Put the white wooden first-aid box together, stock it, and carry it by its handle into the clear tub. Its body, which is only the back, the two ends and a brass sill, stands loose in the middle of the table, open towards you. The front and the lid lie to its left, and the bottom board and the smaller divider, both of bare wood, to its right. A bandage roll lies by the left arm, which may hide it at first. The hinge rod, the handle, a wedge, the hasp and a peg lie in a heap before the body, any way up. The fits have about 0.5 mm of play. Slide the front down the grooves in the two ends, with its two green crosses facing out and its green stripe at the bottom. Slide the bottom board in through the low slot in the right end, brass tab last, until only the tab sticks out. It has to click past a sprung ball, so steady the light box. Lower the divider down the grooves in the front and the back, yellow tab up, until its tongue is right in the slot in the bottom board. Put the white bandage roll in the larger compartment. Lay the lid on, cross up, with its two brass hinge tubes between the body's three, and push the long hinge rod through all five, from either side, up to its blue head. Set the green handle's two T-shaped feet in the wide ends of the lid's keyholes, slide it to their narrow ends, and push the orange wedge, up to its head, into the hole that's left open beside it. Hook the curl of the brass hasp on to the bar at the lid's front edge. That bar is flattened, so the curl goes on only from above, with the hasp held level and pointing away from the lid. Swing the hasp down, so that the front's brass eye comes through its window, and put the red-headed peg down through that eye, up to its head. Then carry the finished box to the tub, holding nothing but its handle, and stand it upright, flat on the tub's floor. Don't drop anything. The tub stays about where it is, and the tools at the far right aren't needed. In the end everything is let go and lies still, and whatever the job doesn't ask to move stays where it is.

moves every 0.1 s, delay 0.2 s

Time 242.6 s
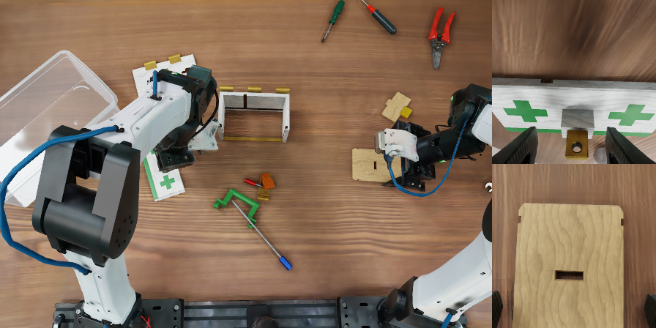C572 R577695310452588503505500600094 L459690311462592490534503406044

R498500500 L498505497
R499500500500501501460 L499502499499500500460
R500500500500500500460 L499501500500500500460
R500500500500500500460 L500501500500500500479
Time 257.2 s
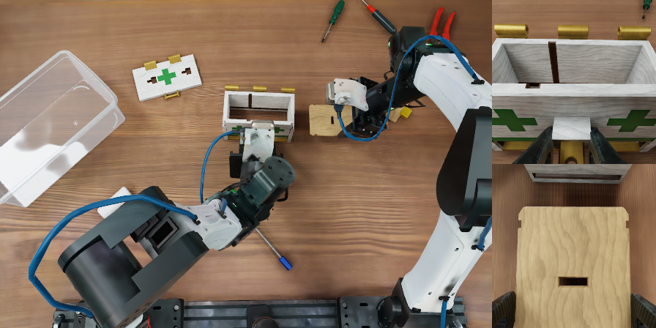C572 R552687334450587501502500600074 L509680324504541591600498496022

L489518496498500503500
L489520495497500503500
L489520494496500504500
L489521494496500504500
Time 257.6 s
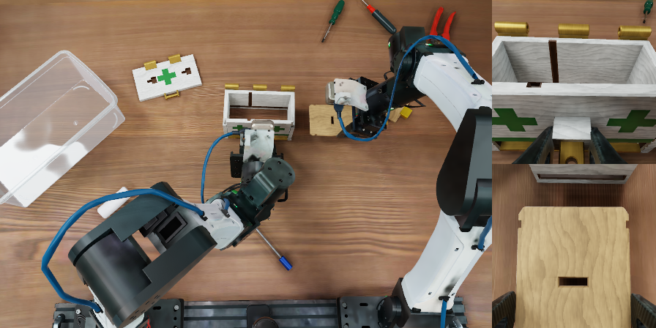C572 R552687334450587501502500600074 L510680325504538592600496497022

L489520494495500504500
L489520493495499505500
L490520493494499505500
L490520493494498504500
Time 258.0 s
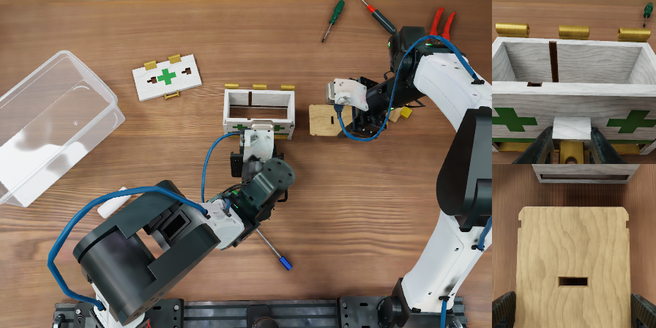C572 R552687334450587501502500600074 L510680325504537593600496498022

L491518494495497504500
L494505497499496501500
L496498499501496500500
L497498499501495500500
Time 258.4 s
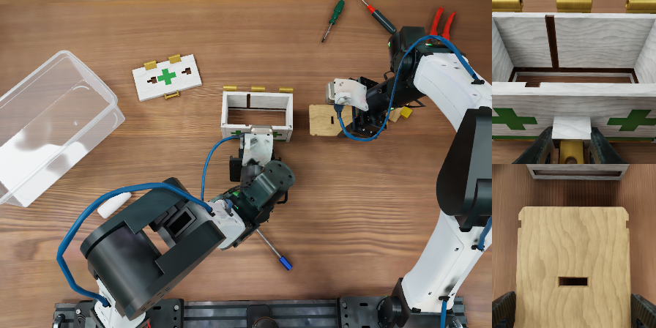C572 R552687334450587501502500600074 L509685324502542591600499498022

L497498500501494501500
L499497501501494500500
L499497501501494500500
L500497501501495500500
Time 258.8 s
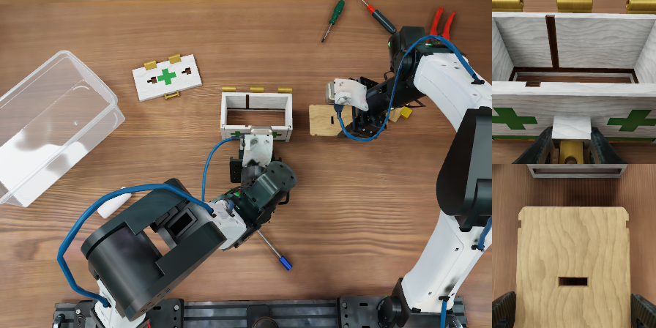C572 R552687334450587501502500600074 L508685324500542591600499501022

L500496502502495500500
L501496502502495500500
L501497502501495500500
L501496502501495500500
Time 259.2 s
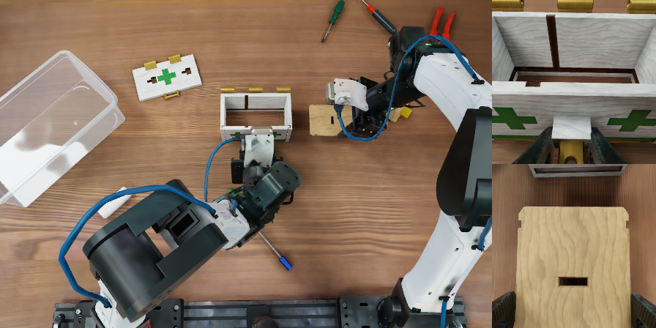C572 R552687334450587501502500600074 L508685323497542591600499504022

L502496502502495500500
L502496502502495500500
L501497502501496500500
L502497502501497500500
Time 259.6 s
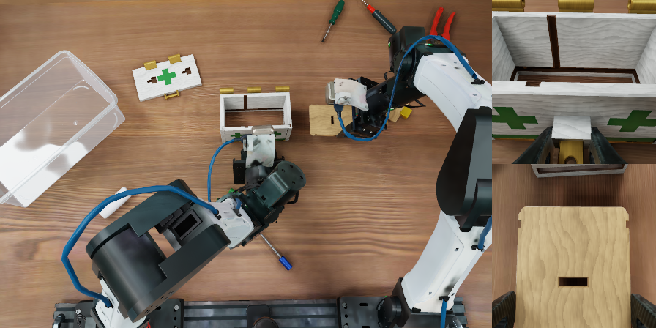C572 R552687334450587501502500600074 L508685323493542590600500508022

L502497501
L501497501
L501497501
L501497501
